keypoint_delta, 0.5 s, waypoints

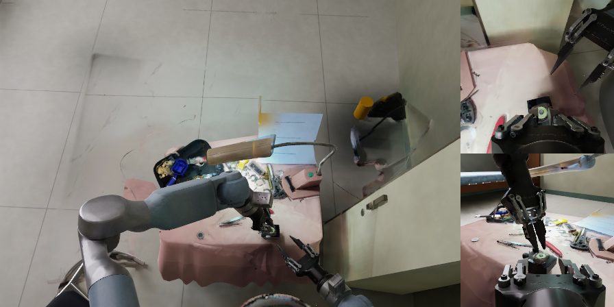R 186 1214 323, -55 34 76, 81 0 59, 50. L 146 1225 371, 45 88 -11, -23 0 -97, 17. Camera 1289, 1 88 47, 100 -1 0

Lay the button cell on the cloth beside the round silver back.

R500500500503500503496500497 L499516501501500506499500497
